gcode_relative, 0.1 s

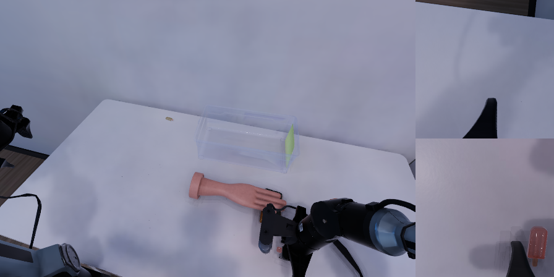R 208 -132 27, 1 12 -99, 100 -2 0, 30. L 202 566 178, 21 27 -94, 96 12 25, 77. Camera 2 5 603, 65 19 -74, 28 -96 0

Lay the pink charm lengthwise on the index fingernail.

T1 G91 G1 X0.1 Y-0.1 Z-2.8 A0.0 B0.0 C0.0 S29.2
T2 G91 G1 X0.0 Y0.0 Z0.0 A0.0 B0.0 C0.0 S78.0
